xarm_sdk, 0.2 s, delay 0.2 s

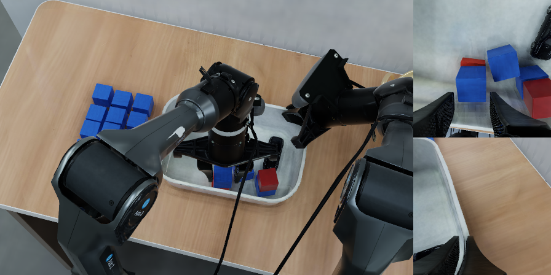R 379 -51 68, 15 66 -73, 94 -33 -11, 10. L 236 36 66, -18 -4 -98, 24 -97 0, 40. Camera -115 -28 959, 41 11 -90, 26 -97 0
right.set_servo_cartesian([379.4, -50.5, 68.3, -171.7, -42.4, 64.8])
right.set_gripper_position(83)
left.set_servo_cartesian([235.7, 36.1, 65.5, -179.8, 10.3, 14.0])
left.set_gripper_position(339)

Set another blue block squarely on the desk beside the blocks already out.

right.set_servo_cartesian([379.3, -50.6, 68.3, -171.7, -42.3, 64.8])
right.set_gripper_position(45)
left.set_servo_cartesian([233.2, 36.9, 51.2, -179.2, 10.7, 14.1])
left.set_gripper_position(340)
